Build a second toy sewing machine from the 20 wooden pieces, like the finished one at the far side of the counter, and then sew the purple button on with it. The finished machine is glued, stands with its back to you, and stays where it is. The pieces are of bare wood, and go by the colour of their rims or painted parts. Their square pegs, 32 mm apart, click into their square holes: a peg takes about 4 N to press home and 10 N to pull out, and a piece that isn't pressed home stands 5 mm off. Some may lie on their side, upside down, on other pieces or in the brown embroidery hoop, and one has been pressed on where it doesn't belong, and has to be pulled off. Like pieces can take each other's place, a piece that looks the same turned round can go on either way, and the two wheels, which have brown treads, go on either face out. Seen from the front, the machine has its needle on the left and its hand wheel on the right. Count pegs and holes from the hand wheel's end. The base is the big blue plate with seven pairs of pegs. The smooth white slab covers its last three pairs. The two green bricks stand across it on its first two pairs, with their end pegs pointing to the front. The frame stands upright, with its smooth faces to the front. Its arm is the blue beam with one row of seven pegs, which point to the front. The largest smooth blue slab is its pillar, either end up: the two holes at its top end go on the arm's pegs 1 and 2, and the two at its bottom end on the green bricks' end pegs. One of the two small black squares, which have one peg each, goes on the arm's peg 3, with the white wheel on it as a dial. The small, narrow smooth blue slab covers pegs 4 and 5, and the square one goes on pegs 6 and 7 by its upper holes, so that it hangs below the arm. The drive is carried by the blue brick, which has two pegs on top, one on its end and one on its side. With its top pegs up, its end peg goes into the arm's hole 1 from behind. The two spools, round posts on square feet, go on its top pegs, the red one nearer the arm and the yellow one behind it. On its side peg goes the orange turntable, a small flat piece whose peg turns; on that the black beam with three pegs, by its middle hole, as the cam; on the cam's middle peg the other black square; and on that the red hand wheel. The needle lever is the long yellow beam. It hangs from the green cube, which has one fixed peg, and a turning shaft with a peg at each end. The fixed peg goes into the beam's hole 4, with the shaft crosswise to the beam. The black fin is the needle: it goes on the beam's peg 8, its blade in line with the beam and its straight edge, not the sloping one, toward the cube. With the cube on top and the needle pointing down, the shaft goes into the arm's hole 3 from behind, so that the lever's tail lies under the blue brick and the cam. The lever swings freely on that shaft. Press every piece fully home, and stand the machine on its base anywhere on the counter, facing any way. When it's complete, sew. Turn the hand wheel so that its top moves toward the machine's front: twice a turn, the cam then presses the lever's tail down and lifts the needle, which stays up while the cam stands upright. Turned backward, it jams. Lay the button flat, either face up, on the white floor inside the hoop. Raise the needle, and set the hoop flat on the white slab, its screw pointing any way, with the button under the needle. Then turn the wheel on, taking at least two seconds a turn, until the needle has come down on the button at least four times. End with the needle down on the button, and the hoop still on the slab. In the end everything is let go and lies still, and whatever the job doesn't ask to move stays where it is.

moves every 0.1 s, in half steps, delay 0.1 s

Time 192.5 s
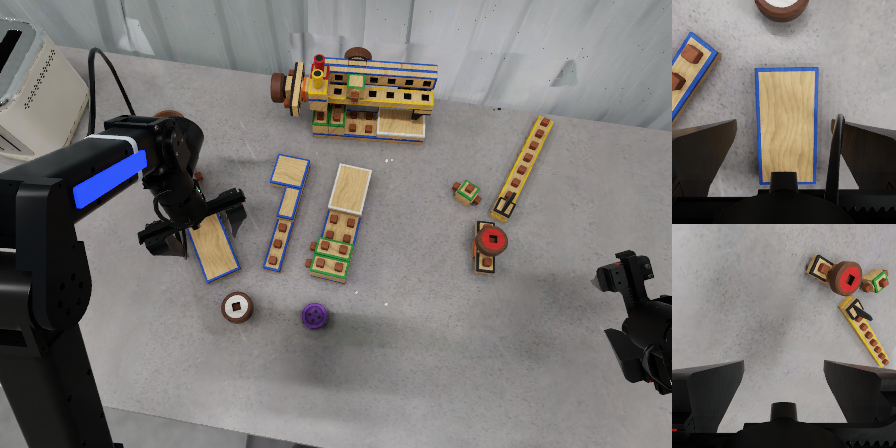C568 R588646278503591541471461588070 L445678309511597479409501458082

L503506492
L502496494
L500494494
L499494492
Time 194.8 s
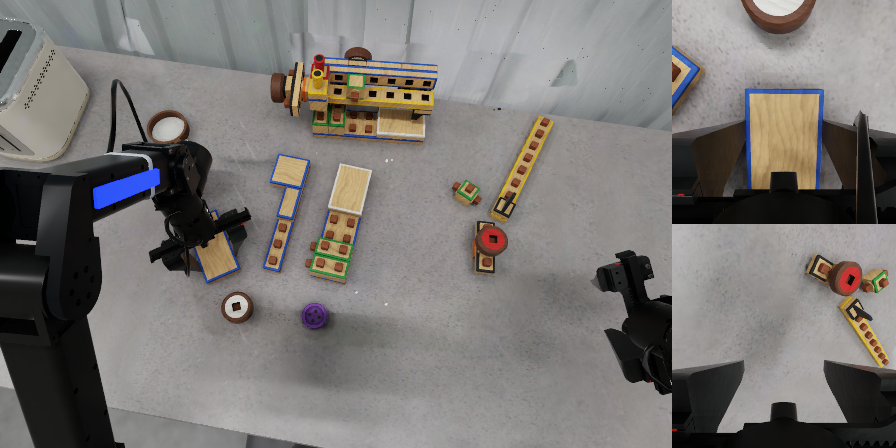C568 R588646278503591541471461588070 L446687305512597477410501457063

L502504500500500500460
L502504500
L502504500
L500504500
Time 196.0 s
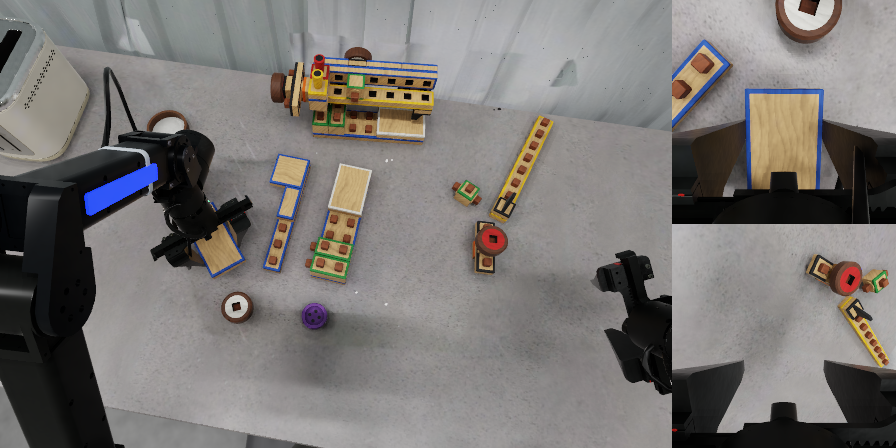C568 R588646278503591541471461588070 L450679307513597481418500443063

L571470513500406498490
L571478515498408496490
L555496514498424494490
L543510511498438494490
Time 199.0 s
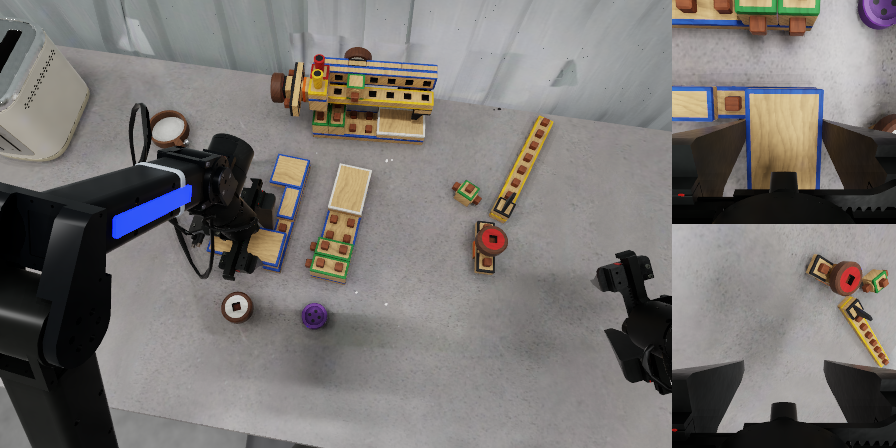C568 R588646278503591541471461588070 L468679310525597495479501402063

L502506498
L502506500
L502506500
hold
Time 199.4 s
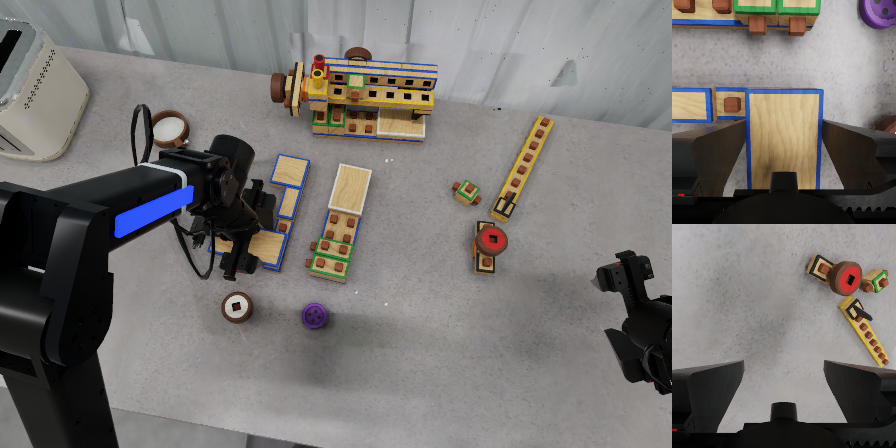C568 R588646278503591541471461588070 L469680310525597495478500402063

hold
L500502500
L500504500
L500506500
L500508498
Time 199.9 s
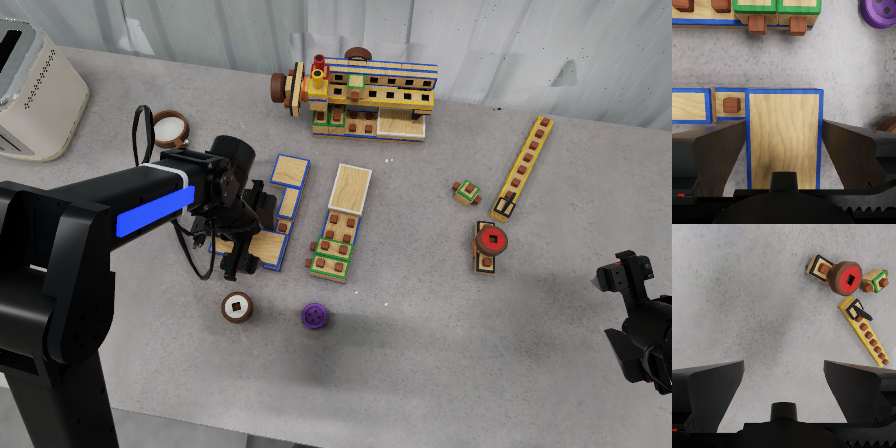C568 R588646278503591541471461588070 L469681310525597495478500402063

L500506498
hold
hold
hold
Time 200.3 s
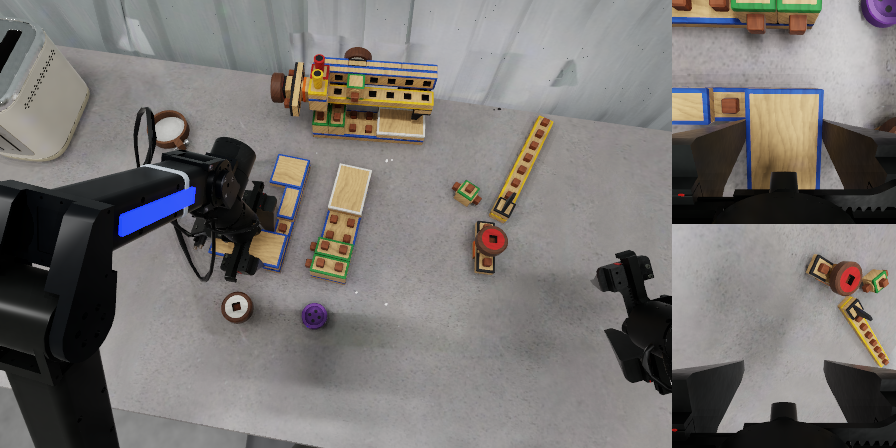C568 R588646278503591541471461588070 L469682310525597495478501402063

L494508494498500504490
L489518491497500508490
L483524487495500510490
L477530483493500514490
L473534480493500516490
L466538476491500521490
L468532476491500519490
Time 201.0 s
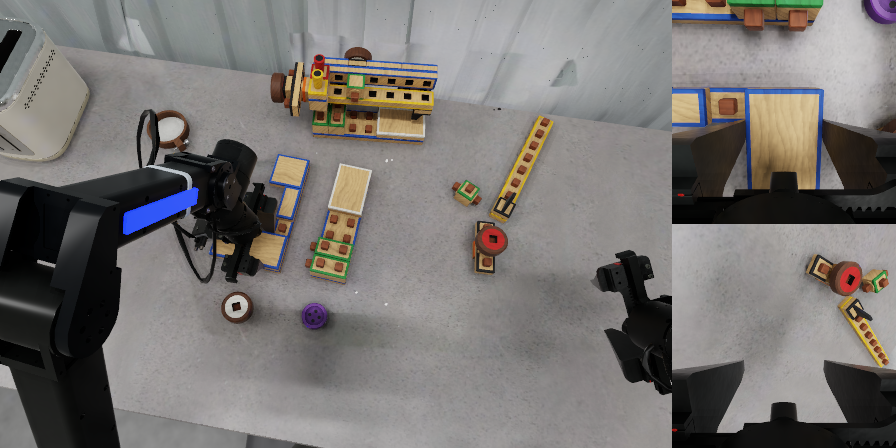C568 R588646278503591541471461588070 L468683310524597495478500402063

L468532478493500518490
L469530480493500518490
L469530482493500518490
L469530482493500518490
L469530482493500518490
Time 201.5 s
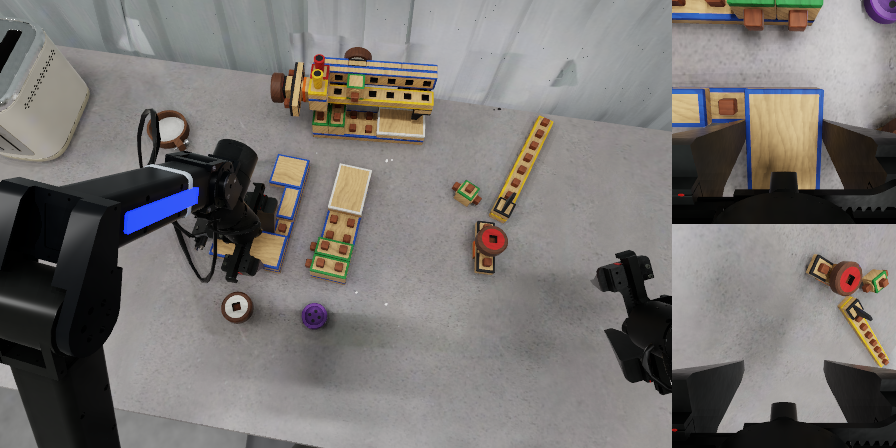C568 R588646278503591541471461588070 L468683310524597494478500402063

L469530482495500518490
L469530480495500518490
L469530482495500516490
L469530482495500516490
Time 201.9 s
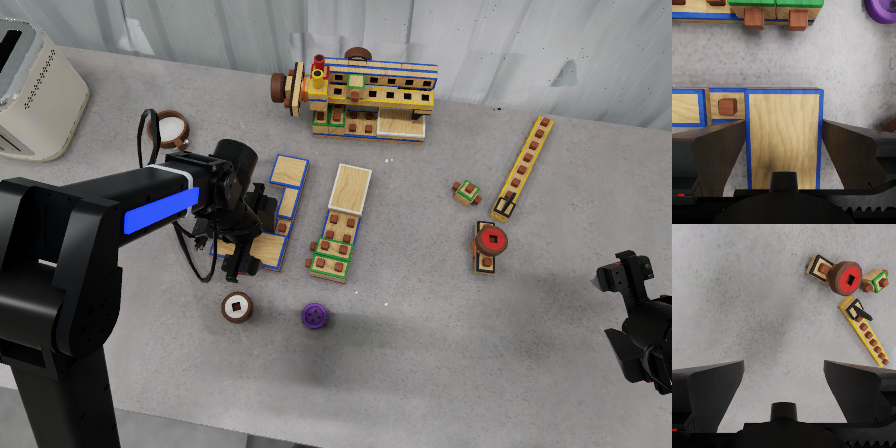C568 R588646278503591541471461588070 L468683310523597494478500402063

L471530482493500516490
L486512493499500508490
L502492506502500498490
L500496504502500500519
L498500500500500500519
L492484501500500500518
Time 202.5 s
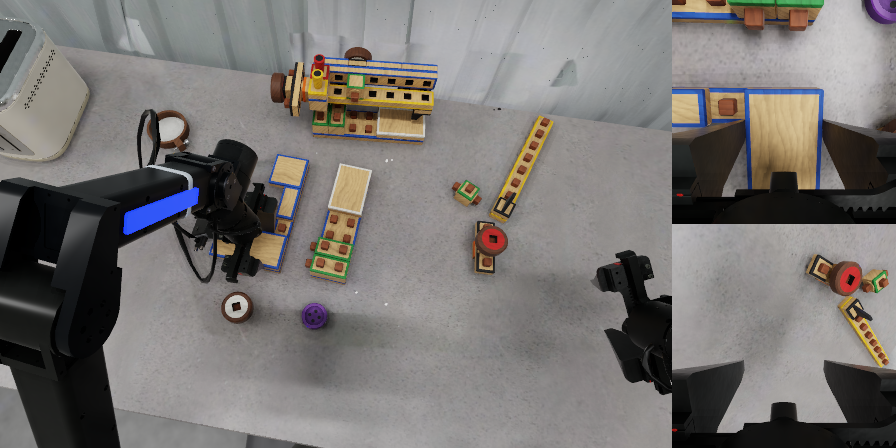C568 R588646278503591541471461588070 L468683310523597495479500402071

L488468503
L481442481504520506500
L475426460511540509500
L469446420515570519494
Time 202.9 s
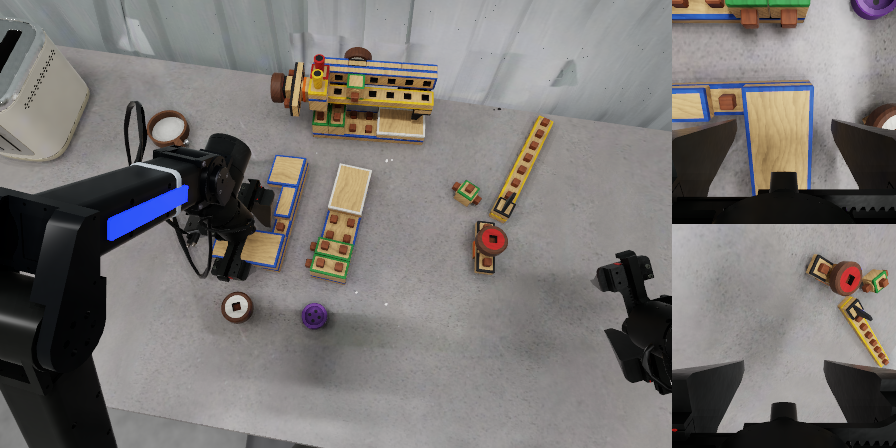C568 R588646278503591541471461588070 L466676308522597495473501404082

L467474394518594525494
L465500394516596527494
L464508416518590523500
L475518456513560515500
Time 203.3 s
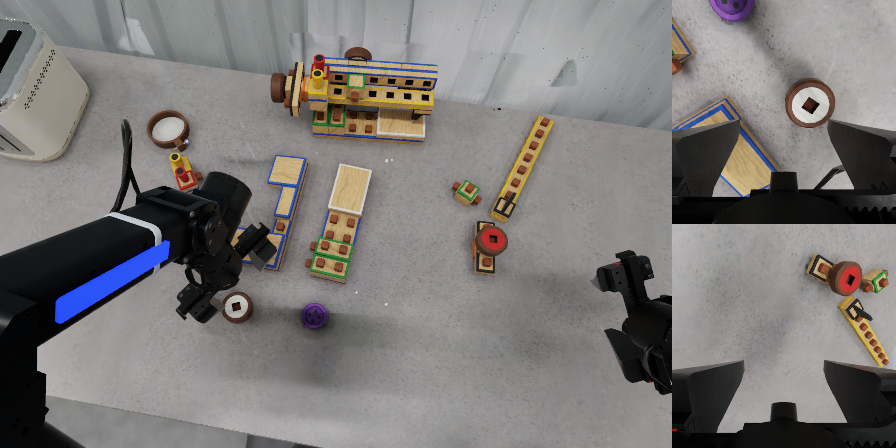C568 R588646278503591541471461588070 L460672288506600495428501430075

L487524483509534507500
L496514502506514502500
L498504504504506500500
L501498508
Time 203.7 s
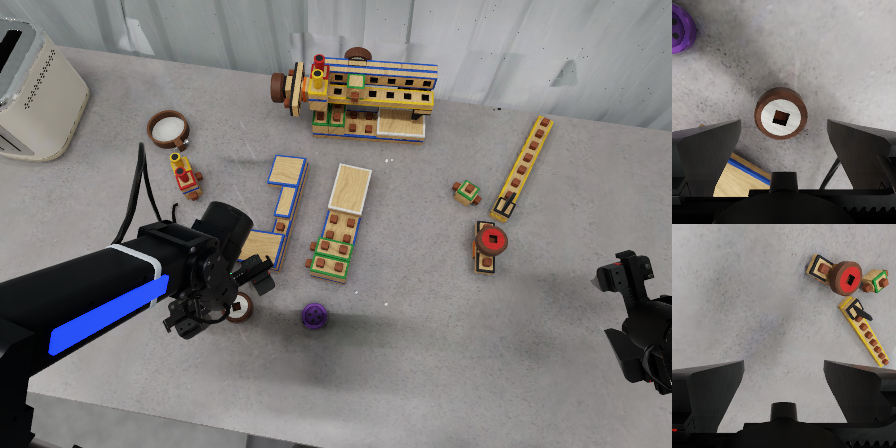C568 R588646278503591541471461588070 L457676283500600498416499446075

L500498506
L500498504
L500498504
L500498504
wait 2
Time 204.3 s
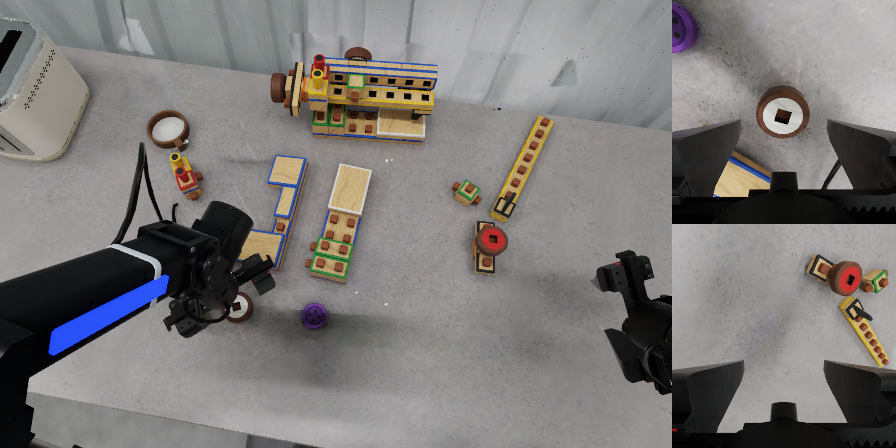C568 R588646278503591541471461588070 L457676283501600499415500447075

L500512502
L500526502
L498538500500502500500
L498540500
L498532502
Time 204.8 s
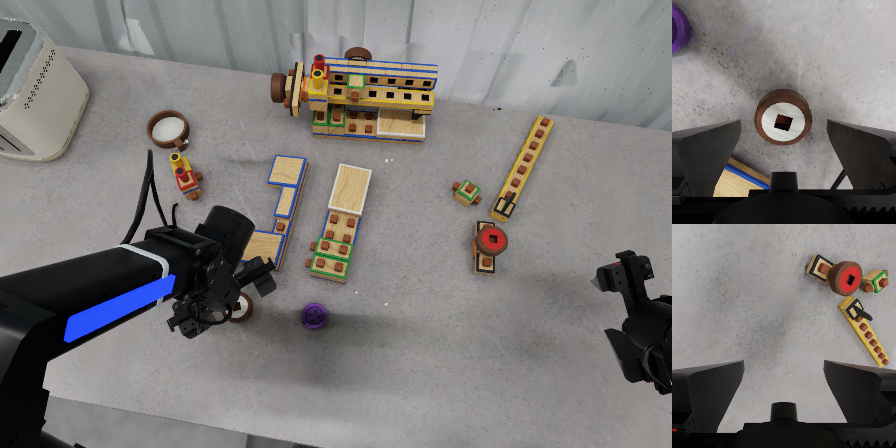C568 R588646278503591541471461588070 L457680284501600499415500448075

L500522502
L500512500500500500460
L500506498500500500460
L500504498500500500460
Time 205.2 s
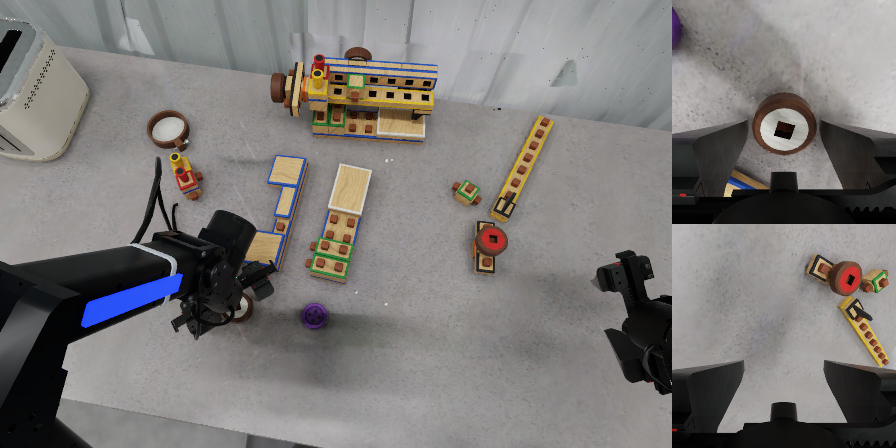C568 R588646278503591541471461588070 L457684284501600500415501448057

L500502498500500500460
L500502498500500500460
L500502498500500500460
hold
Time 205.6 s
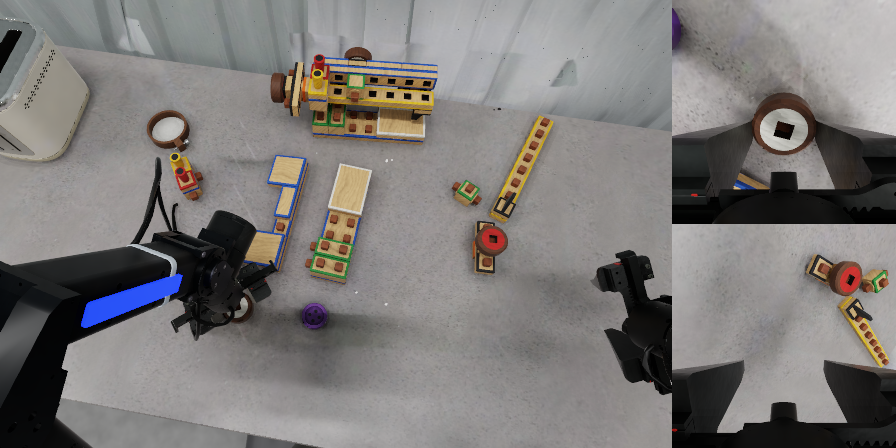C568 R588646278503591541471461588070 L457684284501600500415501448051

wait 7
L500484500
L502464502
L514434529500510496490
L526418556500520494490
L540422590497534490490
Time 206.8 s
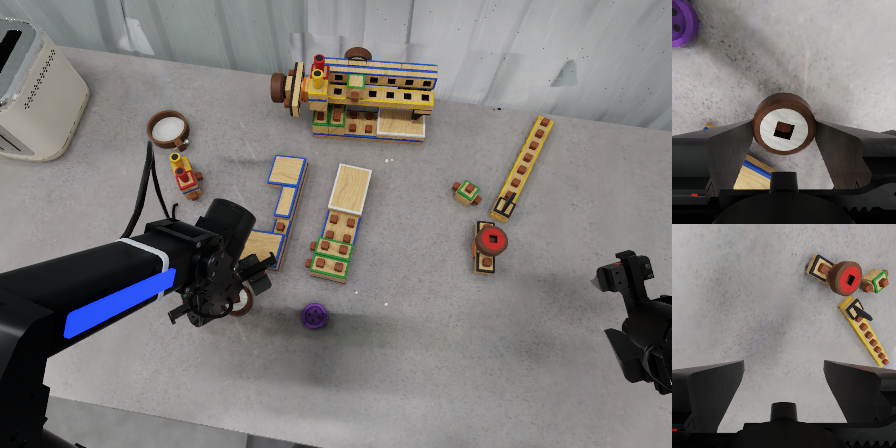C568 R588646278503591541471461588070 L459676288502600501413502451051

L545434603495542486490
L545464611493550484490
L543482611495554482490
L536518584497548484490
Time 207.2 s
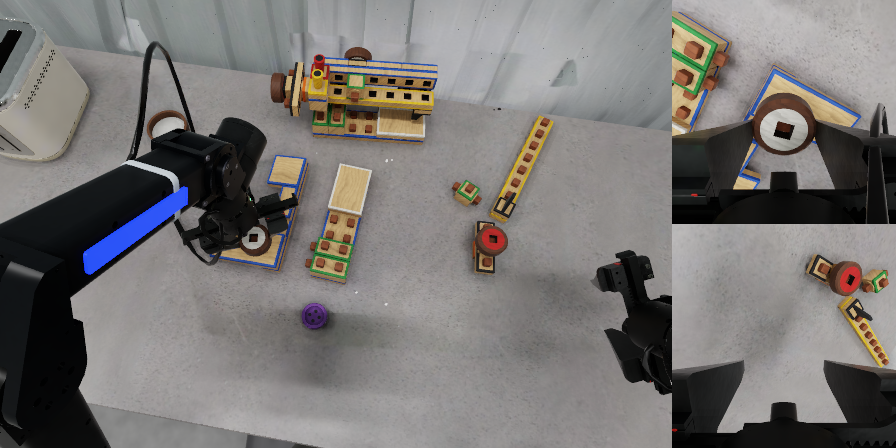C568 R588646278503591541471461588070 L467666311510600500404510475051

L530542560497538488490
L520546525495522492490
L514536507498510494490
L510514501
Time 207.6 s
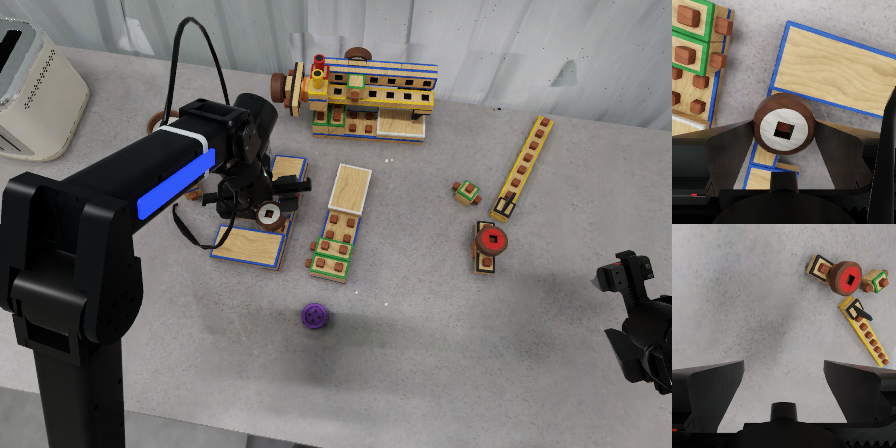C568 R588646278503591541471461588070 L471673321514599497401514494051

L508506501
L508500499
L508500497
L508500497
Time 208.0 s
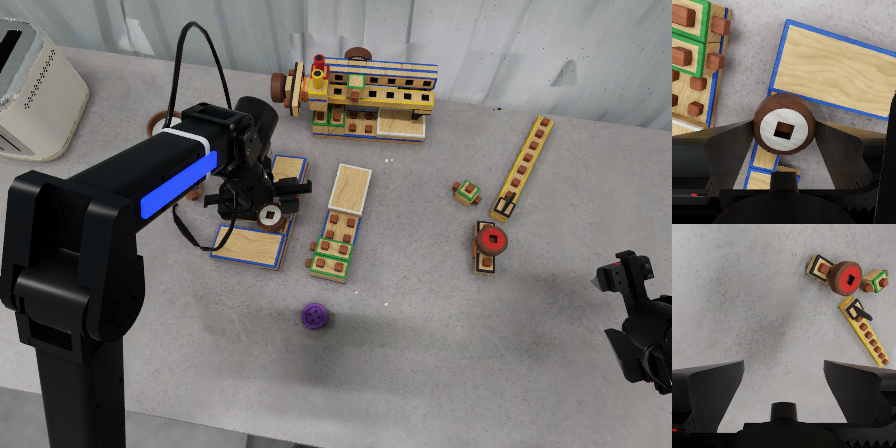C568 R588646278503591541471461588070 L471674321515599497401514494052

L508500499
L506500500
hold
hold
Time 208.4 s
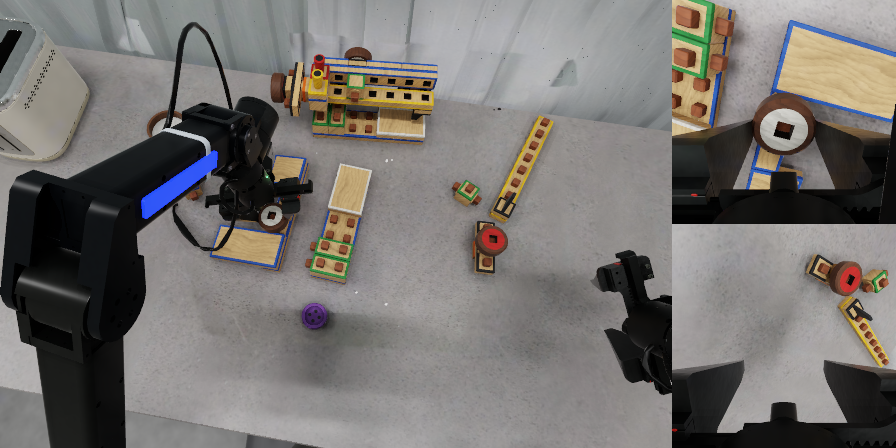C568 R588646278503591541471461588070 L472674321516599497401516495052

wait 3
L500502498
L500506500498500498490
L500506500
L500506500
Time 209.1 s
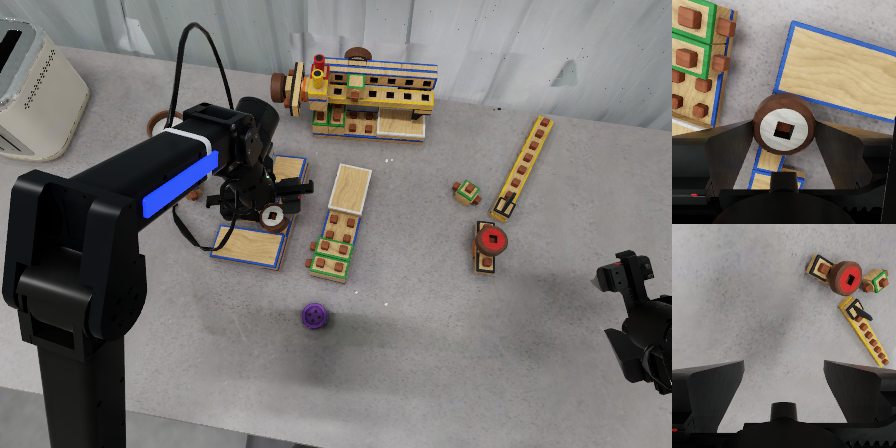C568 R588646278503591541471461588070 L472675321517599496402516495052

hold
L498502502
L498504502
L498504502
L498504502
L498504500
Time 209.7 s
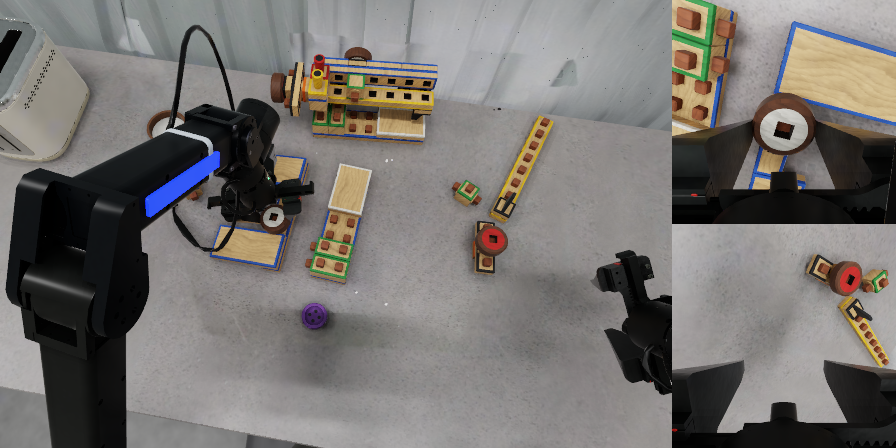C568 R588646278503591541471461588070 L472675321517598495402517495052

L498504500
L498504500
L498504500
L498504500
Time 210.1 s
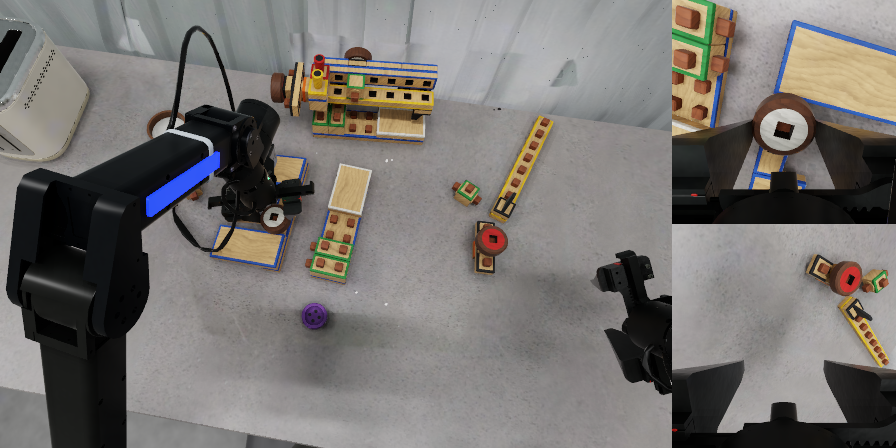C568 R588646278503591541471461588070 L472676321517598496402517495052

L498504498
hold
hold
L498502500
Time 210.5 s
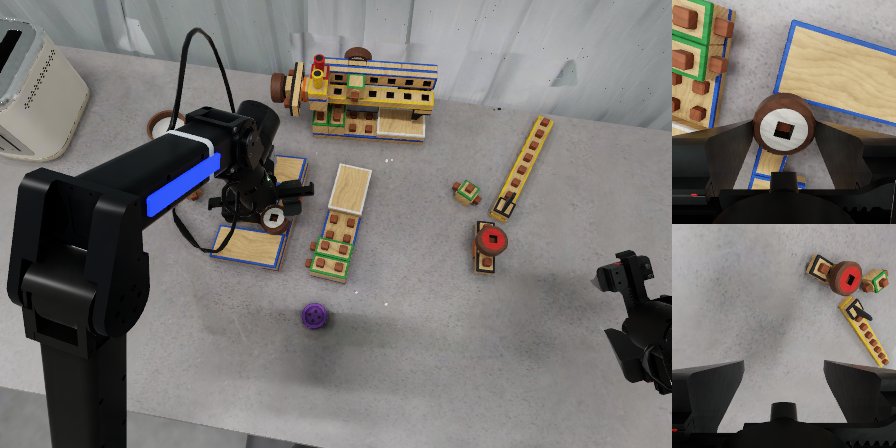C568 R588646278503591541471461588070 L472676321517598496402517495052

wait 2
L500502500
L502504500
L502506500
L502508500
L502506500
hold
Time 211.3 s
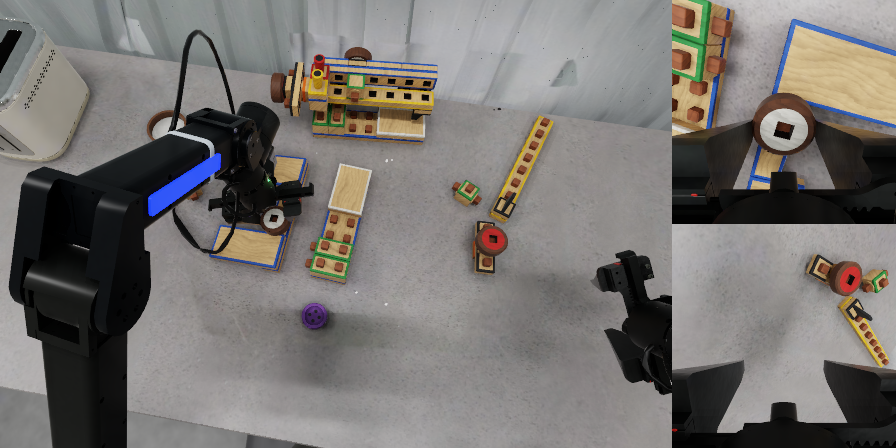C568 R588646278503591541471461588070 L472677321517598496402517494052

hold
hold
L502512494499500510490
L503524488497500520490
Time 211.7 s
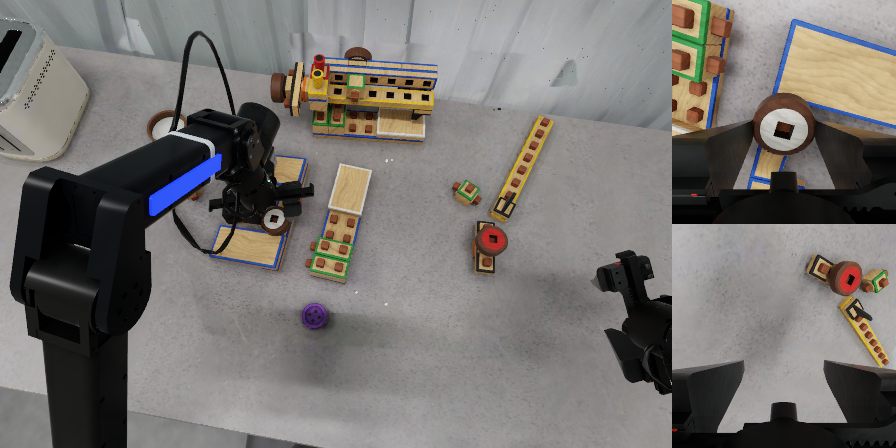C568 R588646278503591541471461588070 L472678321517598495402517494052

L501532482498500528490
L497540478498502530490
L493536480495502520490
L491532481495500512490
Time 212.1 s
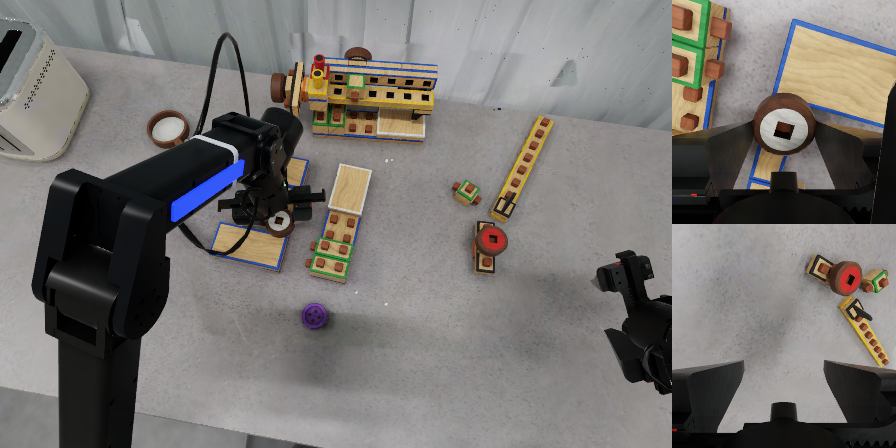C568 R588646278503591541471461588070 L474679321503600498400503495052

L489526483492500505490
L491526483492500505490
L491526483492500505490
L489526481492500505490
L489526481492500505490
L491526483492500505490
L491524485492500505490
L489526483492500505490
L489526481492500505490
L495510492498500502490
L502492506502500500490
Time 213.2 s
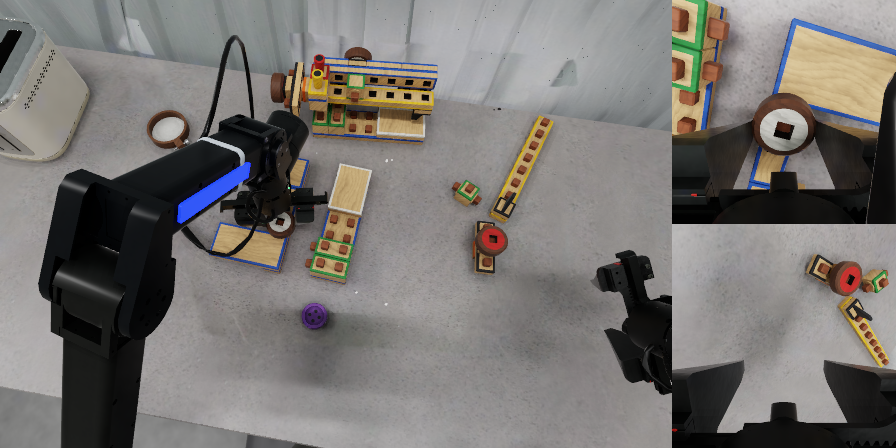C568 R588646278503591541471461588070 L474680321502600499400502495052

L502496502500500500519
L500498500500500500519
L500498502500500500516
hold
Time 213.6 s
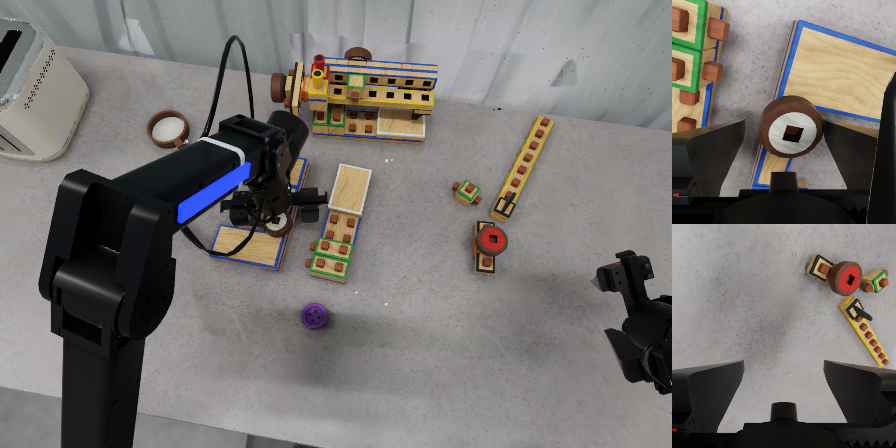C568 R588646278503591541471461588070 L474680321502600499400502495068

hold
hold
hold
L500480500
L500462500
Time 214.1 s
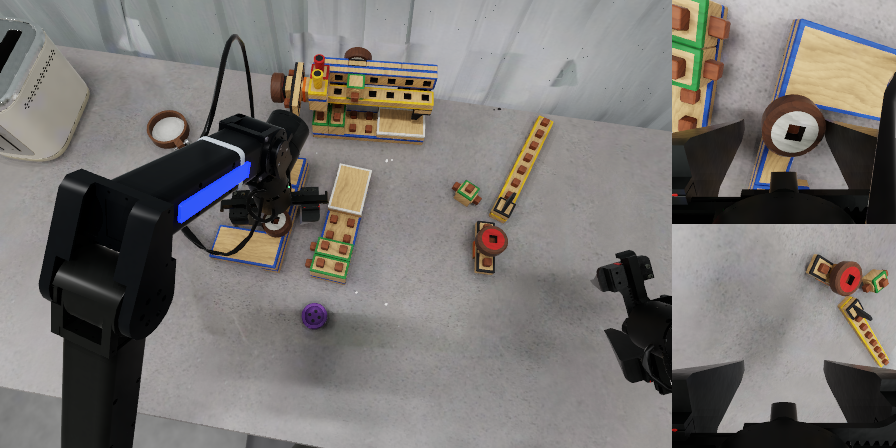C568 R588646278503591541471461588070 L474679321502600499400502495069

L520426501508506499508
L540396505514514499508
L590432498528528500513
L623486488538538499509
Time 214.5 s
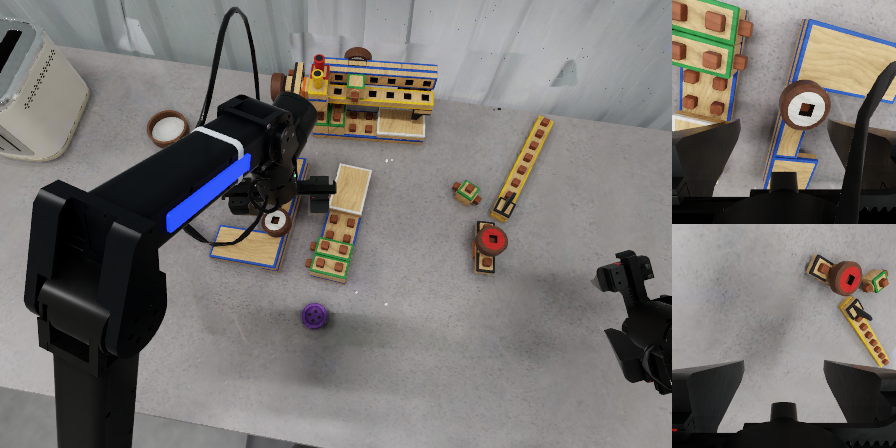C568 R588646278503591541471461588070 L479667321502600504400502501078

L615550482534536500505
L590576492530526496500
L541566511522512497500
L515550517514504499500
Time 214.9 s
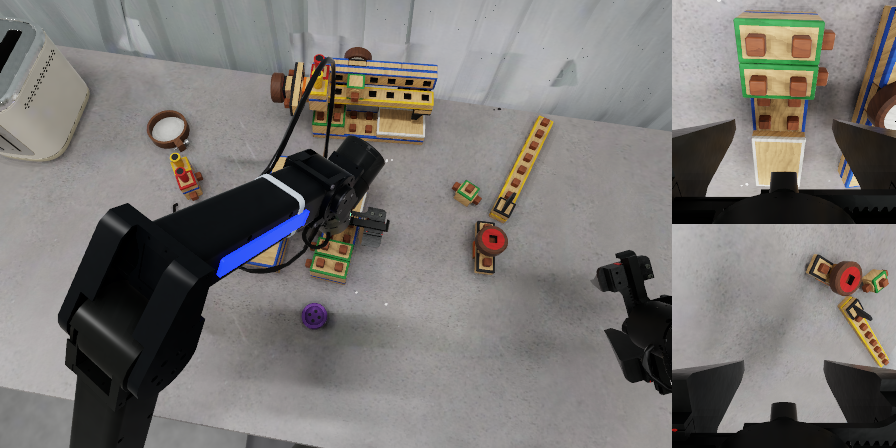C568 R588646278503591541471461588070 L498675316506598520402501522084

L507518518508502499500
L505506512
L502498506
L500498506
